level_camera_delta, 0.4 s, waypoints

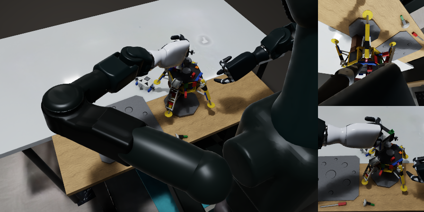R 209 664 672, -61 75 23, -39 -4 -92, 29, tips -30 56 214, -22 101 208, -28 67 143, -46 80 131, -69 89 130. L 58 578 713, 20 49 85, 98 -7 -19, 28, tips 7 69 218, 1 117 214, 16 73 153, 34 84 140, 58 94 142. Camera 901, 0 78 63, 100 0 0

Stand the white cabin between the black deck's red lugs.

R500500500500500500507t500501500i500500500 L533501510500511502472m500500500
